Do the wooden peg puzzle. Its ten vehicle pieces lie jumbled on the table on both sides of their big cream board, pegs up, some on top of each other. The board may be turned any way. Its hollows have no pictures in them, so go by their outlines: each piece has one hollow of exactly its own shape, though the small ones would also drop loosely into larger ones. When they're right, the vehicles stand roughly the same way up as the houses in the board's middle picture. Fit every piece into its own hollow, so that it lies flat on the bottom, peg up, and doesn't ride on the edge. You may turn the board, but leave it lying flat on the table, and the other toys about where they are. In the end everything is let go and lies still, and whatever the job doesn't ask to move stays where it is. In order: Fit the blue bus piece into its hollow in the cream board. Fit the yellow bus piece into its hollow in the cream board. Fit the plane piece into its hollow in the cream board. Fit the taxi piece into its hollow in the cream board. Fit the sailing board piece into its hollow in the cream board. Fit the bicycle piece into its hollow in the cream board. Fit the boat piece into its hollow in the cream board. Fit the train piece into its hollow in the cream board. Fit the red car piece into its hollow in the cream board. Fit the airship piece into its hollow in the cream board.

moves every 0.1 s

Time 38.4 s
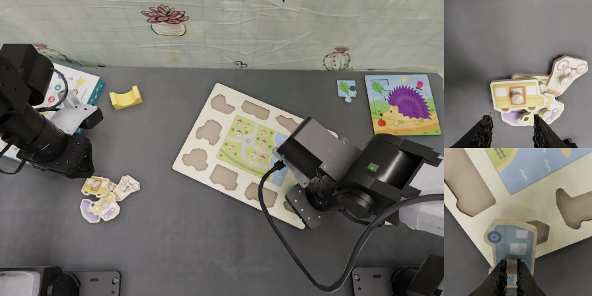C573 R538645270493600501582506557010 L437642282516597480593478471032

R466499517505472496491 L502499493496501499500
R468500515504473496491 L501499493496500500500
R477499513504479497491 L500499494
R480501511504480497491 L499498496
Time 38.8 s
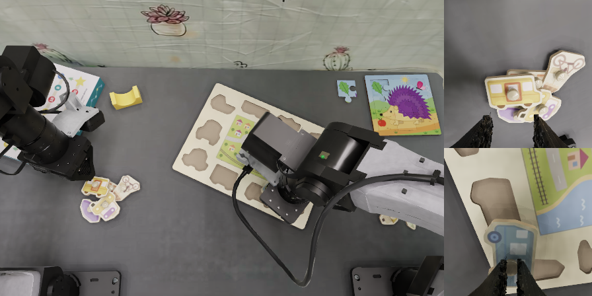C573 R527646272495600499564504576010 L438642281517596477593476470032

R483503509504482497491 L499499498
R483504508503482497491
R486503509504485497491
R488502509504488498491
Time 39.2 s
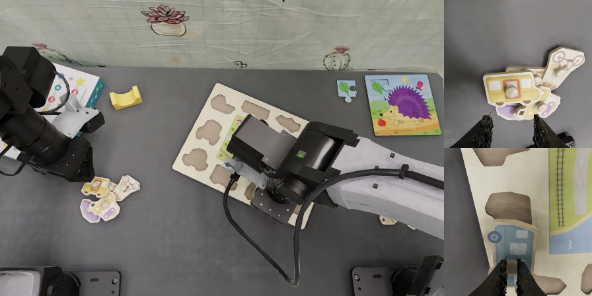C573 R524649272497600497553504585010 L438642280517595476593476471032

R490503508504489499491
R490504507504490499491
R490505507504490499491
R491505507504493499491
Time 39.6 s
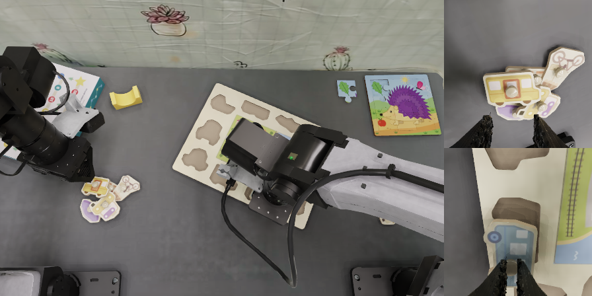C573 R523650271499600496546504589010 L438642280517595476593476471032

R492505507504495499491
R493502508504496500491
R494501508504497500491
R494501508504497499491
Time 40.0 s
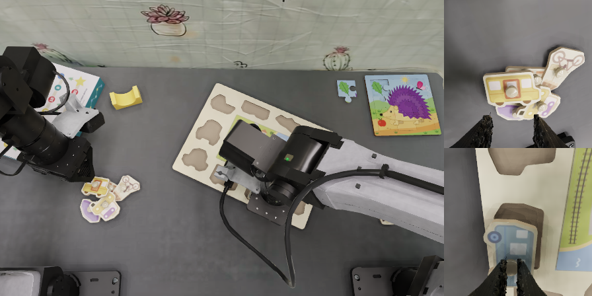C573 R522651271498600496545504589010 L438642280517595476593476471032

R495501507504497499491
R495501507504497499491
R495500507504498499491
R496499507504498499491
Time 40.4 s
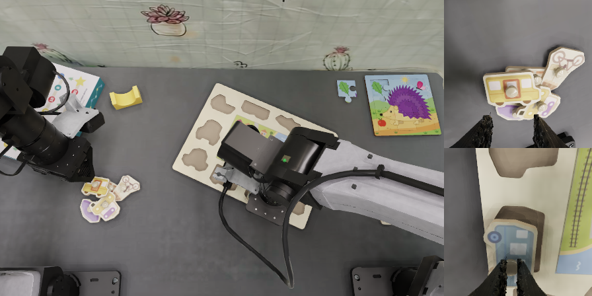C573 R522652271499600497544503590010 L438642280517595476593476471032

R496498507503499500491
R498498505
R499499503
hold
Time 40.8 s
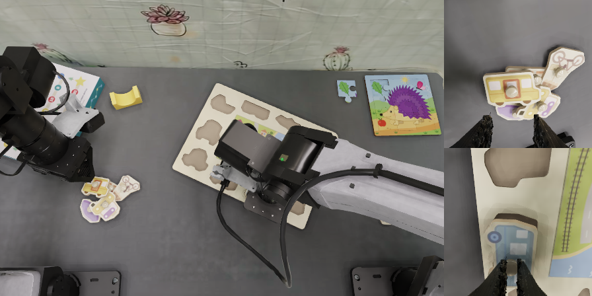C573 R521651273499600500543501590010 L438642280517595476593476471032

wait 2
R499500502500500501491 L500504501
R498500504501500501491 L501508501501500500500
R498500504 L501512500
R499500503 L501517500502500500500
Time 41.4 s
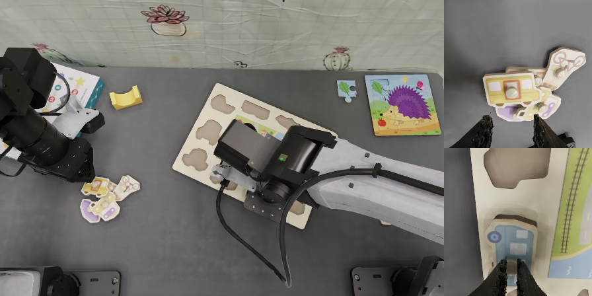C573 R521651273499600500542500591010 L438643280517595476593476471032

L502519500
L502519501
R502504500499500499491 L502517502
R503506500 L503516501
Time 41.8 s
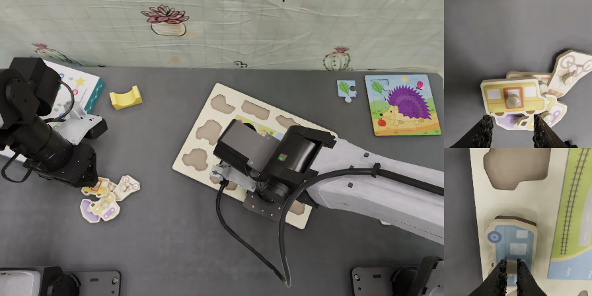C573 R521652273499600500542500591010 L438647279517596476593476472032

R503509499498500498491 L503515501
R503508498498500498491 L503513501
R503506498 L503512501
R503503499 L503512500
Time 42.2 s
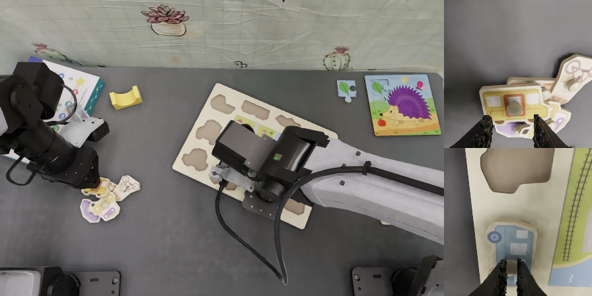C573 R521653273500600499541501591010 L438649278517596477593476472032

R503501499499501499514 L503512499500501500500
R503500499499501499513 L503511499
R502500499499501499510 L503509500
R502499499 L503508500
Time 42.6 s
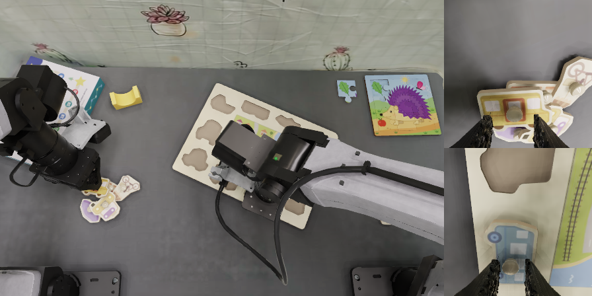C573 R521653273500600499541501591022 L438650278517596476593476472032

R502499499 L502507500
R502499499 L502507500
R502499499 L502506500
R503499499 L502505500
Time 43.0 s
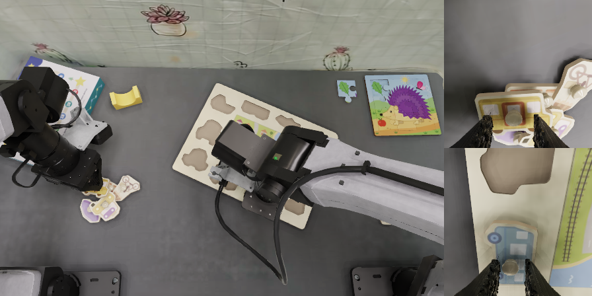C573 R521653273500600499541501591022 L439651278517596476593476471032

R503500499 L501503501
R503500498
R503500498
R503500498
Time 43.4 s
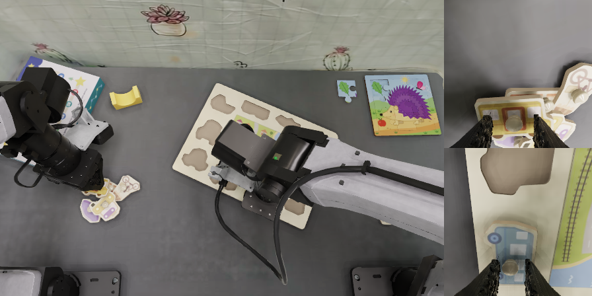C573 R521653273500600499541501591022 L439652278517596477593476471032

R503500498
R503500499
R503500499
R502500498
R501500498
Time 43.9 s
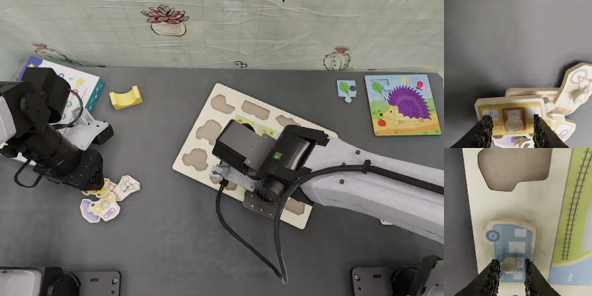C573 R521653273501600499542501591022 L439652278517596477593476471032

hold
hold
hold
R500500500500500500510
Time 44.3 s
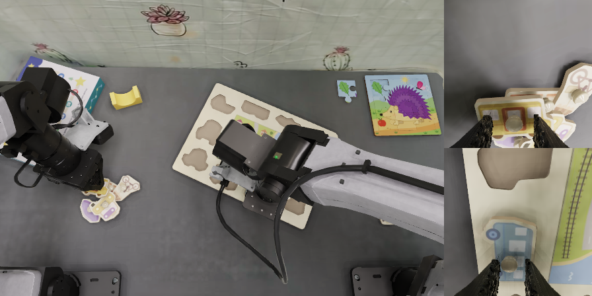C573 R521653273501600499542501591024 L439652278517596477593476471032

R501500500500500500510
R501500500500520500506
R501500500500540500500
R501500500500556500500
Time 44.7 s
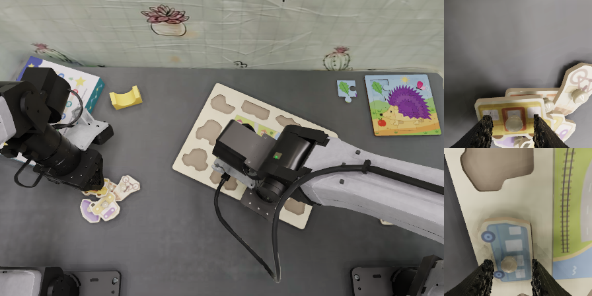C573 R521653273501600499559500581031 L439652278517596477593476471032

R501500500500565500500
R501500500500569500500
R501500500500571500500
R501500500500552500480
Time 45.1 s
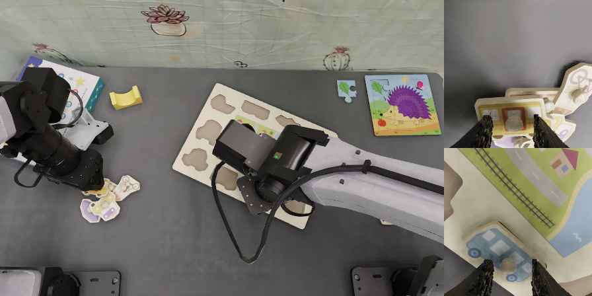C573 R521653274501600499595499530027 L439652278517596477593476471032

R501500501500533500480
R501500500500517500490
R501500500500509500500
R501500500500504500500
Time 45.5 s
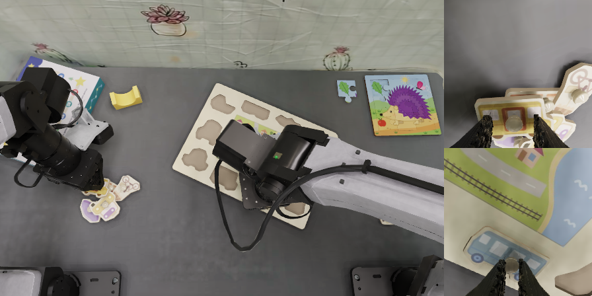C573 R521653274501600499599499510012 L439652278517596477593476471032

hold
hold
hold
R501500500500500500510
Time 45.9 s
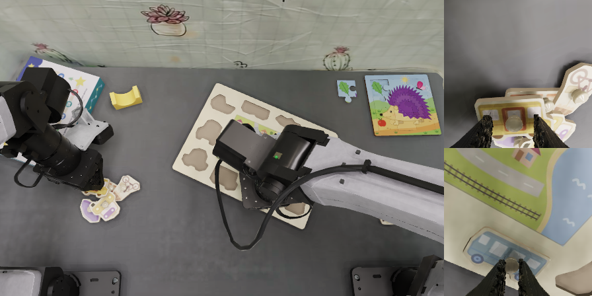C573 R521653274501600499600499509015 L439652278517596477593476471032

R500500500500500500510
R500500500500500500505
hold
hold
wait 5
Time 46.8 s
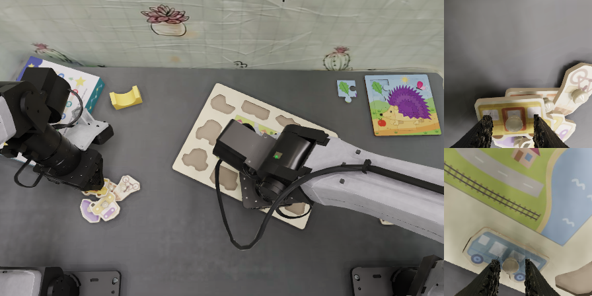C573 R522653274501600499600499509022 L439652278517596477593476471032

R500493500500500500510 L500500499500500500467
R500486500500500500510 L500500499500500500467
R507476500500500500506 L500500499500500500488
R511467501 L500500500500500500490
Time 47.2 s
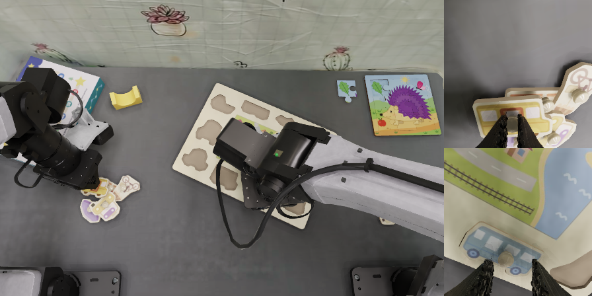C573 R523651274503600498600497508031 L439652278517596477593476471010

R523466501501503502500 L501493500500500500490
R532469500501506502500 L501486500500500500490
R539477498501510501500 L509476501
R546486493499513499500 L516467505
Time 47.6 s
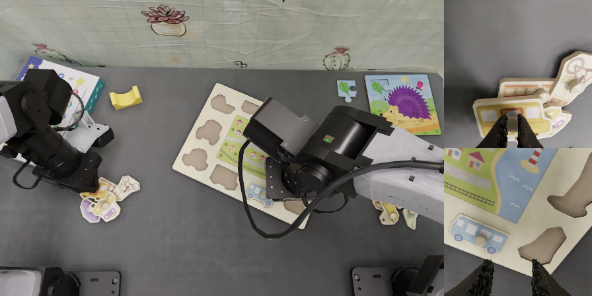C573 R532642276499600500600501498031 L440650276516595473593476471010

R547492491499515498500 L528465511505500500490
R546493492499517499500 L536469512506500499490
R545493493500518500500 L542477509506500500490
R545493493500518500500 L544482510506500500490
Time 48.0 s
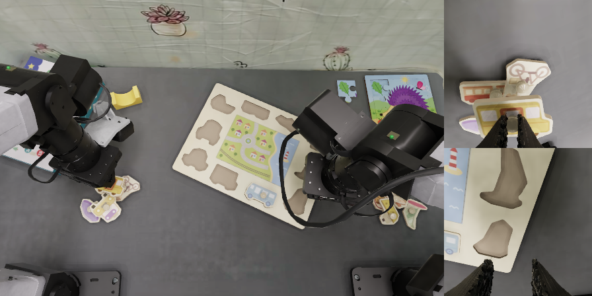C573 R545640275500600499598500482031 L449644278514596475591478466010

R544494493500518500500 L544485512508499500490
R544495493500518500500 L545487515509499500490
R544496492499518499500 L546490517509499500490
R543497492499517499500 L547493520510499500490
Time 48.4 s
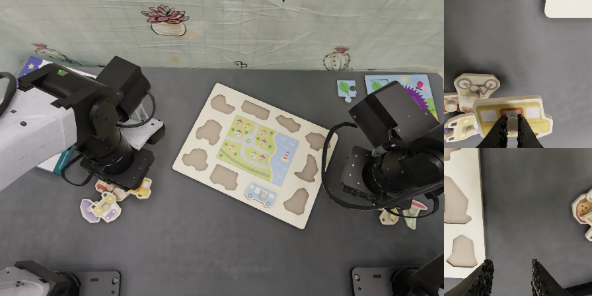C573 R561638275499600501590501457031 L464642277509597477590482460010

R543498491499516499500 L548496523511499500490
R543499491499515500500 L548497524512499500490
R542500491499514500500 L549497526513500500490
R540502491499513500500 L550497526514500499490
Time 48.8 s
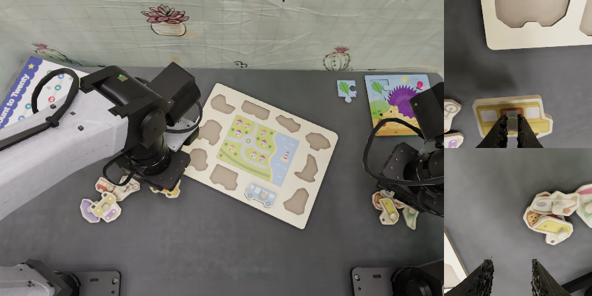C573 R576637275499600501577501436031 L477642277505598480588486456010

R534505491499512500500 L551499526514500499490
R528508492499512500500 L551499525514501499490
R518511494500509501500 L550501524513501499490
R511512496501505501500 L545501523513501499490
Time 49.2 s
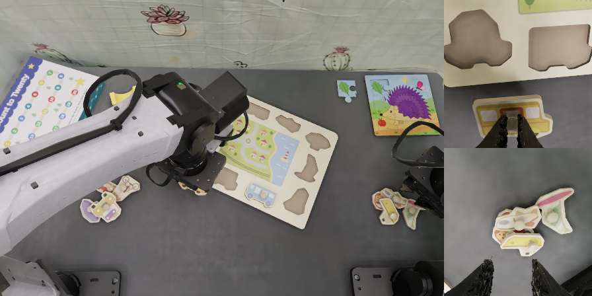C573 R586639272499600498565499424031 L490645279501599486587492451010

R505510500502502501500 L537500522511500498490
R502507505504500500500 L531501520511500498490
R500506508505498500500 L528502519511500498490
R500506508505498500500 L527503517511500497491
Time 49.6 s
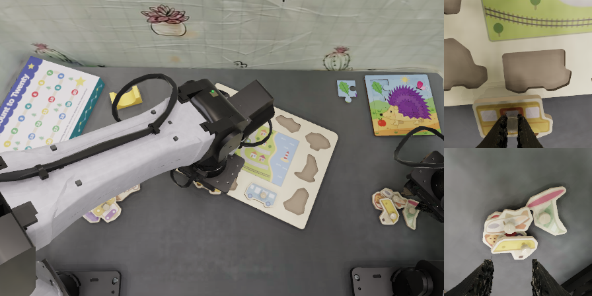C573 R587641271499600497563498422031 L495647280499599489586495449010

R500505507505498500500 L525501517510500497490
R500504507504498500500 L522501517510500496490
R499503507504498500500 L520501517509500496491
R499503506504498501500 L519502516509501496491
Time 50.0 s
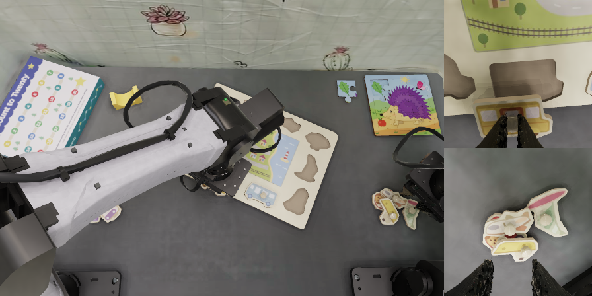C573 R587641271499600497563498422031 L498649280497600492585498448010

R499503506504498501500 L518503515509501496491
R499502505504498500500 L517503514508500496490
R500500505503498500500 L516503513508500496490
R500499503 L514503512507499496491
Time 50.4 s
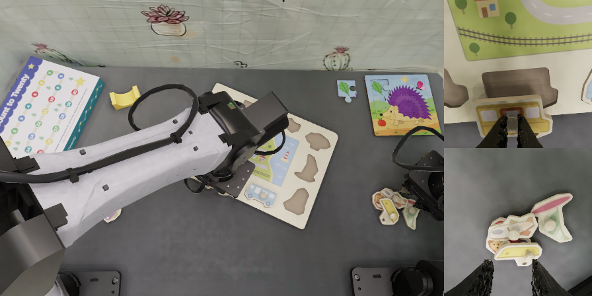C573 R587642272499600499564500423031 L500650280497600494585499447010

L512502512506499496490
L511501512506499497490
L509502511505500497491
L509501511505500497491
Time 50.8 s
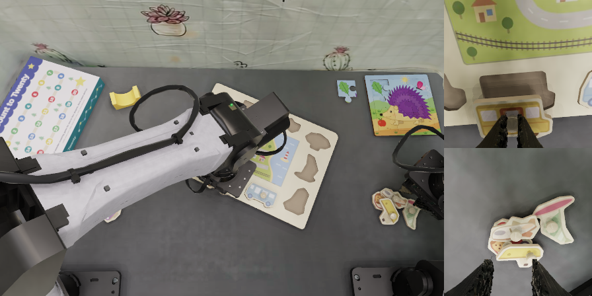C573 R587642273499600501565501424031 L500650280498600494585499447010

L509501511505500497491
L508501510505500498490
L506500507504500498491
L505499505
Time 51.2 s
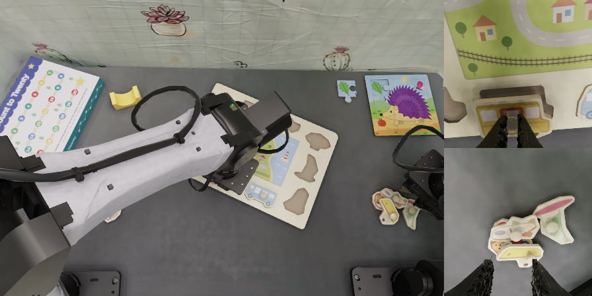C573 R587642273499600501565501424031 L502651282500600498585499447010

L503499502
L502498501
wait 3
R500505500 L501499500
R500510501 L503499500
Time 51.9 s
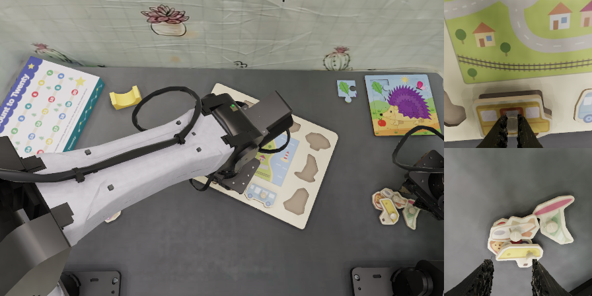C573 R587643272499600500565501424031 L503651283501600499585499447010

R501514502501501500500 L503499500
R501515505 L502499500
R501515506 L502499501
R501516506502500499500 L502499501
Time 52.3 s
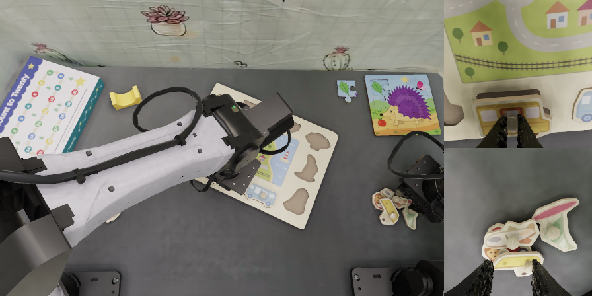C573 R587646272499600501565501424031 L503651283501600499585499447010

R501515505 L501502500
R501513504 L499506499499500501491
R501511504 L498509498498500502491
R501509504 L498509498498500502491
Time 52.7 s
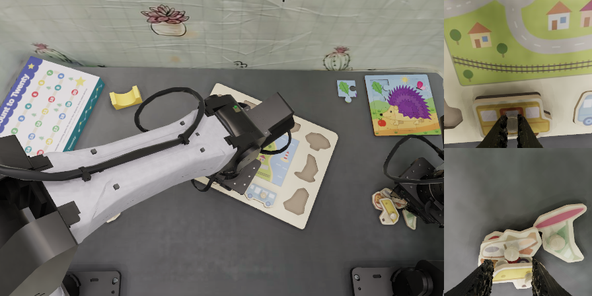C573 R587650272499600502565502424031 L503652283500600499585500447010

R500509503499501500500 L499506499
R500509502 L500502500
R500509501 L500501500499500500514
R500508500 L499499499499500500512
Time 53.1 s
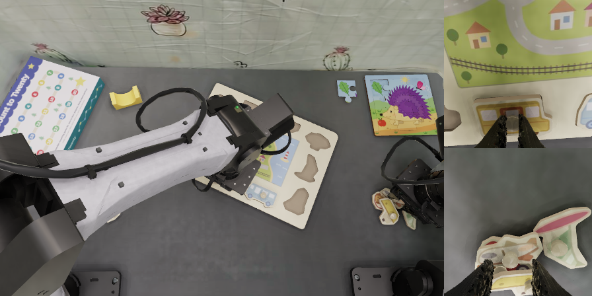C573 R587652272499600501565501424031 L503653283499600498585500447011

R500506502 L499499499499500500510
R500504502
R500503502
R500503501
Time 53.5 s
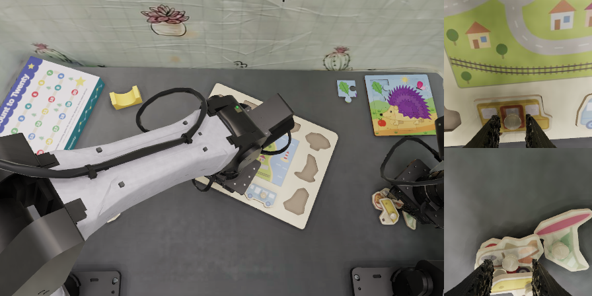C573 R587653272499600501565502424031 L503653283499600498585500447021

R500503501
R500503501
hold
hold
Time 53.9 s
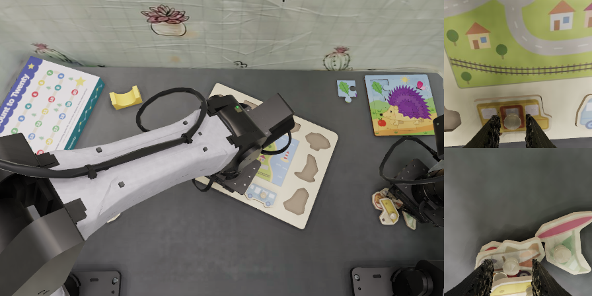C573 R587653272499600501565501424031 L503653283499600498585500447021

hold
hold
hold
R500500499499500500468 L499493499500500501510
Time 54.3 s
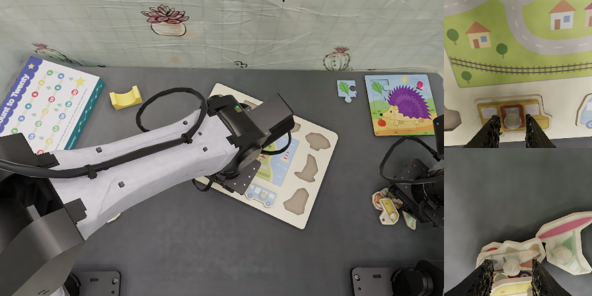C573 R587653272499600501564501423031 L503653283499600498585500447021

R500500499499500500468 L500486499500500501510
R500500500500500500488 L494476499500500500506
R500499500500500500491 L487470497
R500493500500500500491 L475470493500505500500
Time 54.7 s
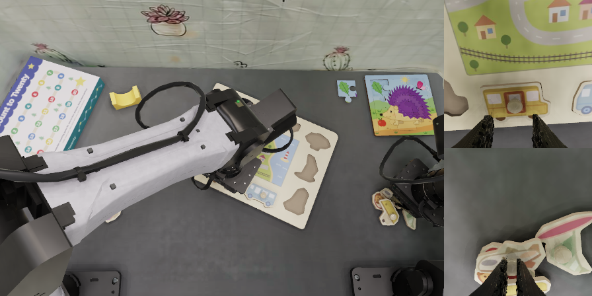C573 R587653272499600501564501423010 L502648282498600497585500447031

R499486501500500500491 L469470492501510500500
R492477507 L461478491500517501500
R485469513 L454487487498522503500
R476471521 L453493486498525504500
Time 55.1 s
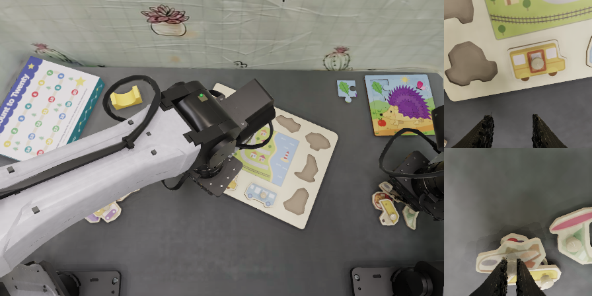C573 R585650275499600502565502424010 L494640281499600499578500438031

R473478520 L454494487498527503500
R471486519496502500491 L455493488499529502500
R471489520497503499491 L456494488499529502500
R470489523498503499491 L455495487498530502500
